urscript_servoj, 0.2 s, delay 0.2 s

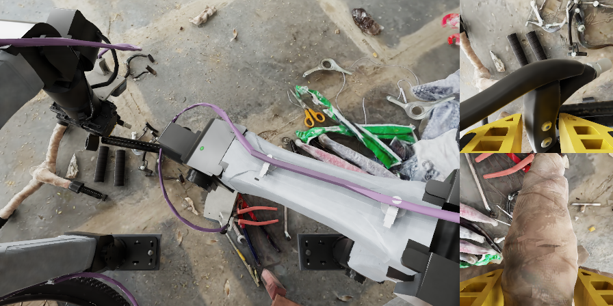R joints 61 105 76 -67 6 -105, 168 -10 276, 6 -13 -99, 24 96 -11, 45. L joints -6 91 73 -73 -14 15, 273 283 332, 1 24 -97, -36 -91 -23, 23. Camera 84 0 799, 26 0 -97, 0 -100 0
servoj([1.0578, 1.8262, 1.3296, -1.1631, 0.1114, -1.8368]) # right
rq_move(132) # right
servoj([-0.1059, 1.5837, 1.2707, -1.2743, -0.2432, 0.2606]) # left
rq_move(192) # left

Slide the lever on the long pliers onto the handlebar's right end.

rq_move(255) # right
servoj([-0.1282, 1.6130, 1.2775, -1.2242, -0.3097, 0.2152]) # left
rq_move(255) # left
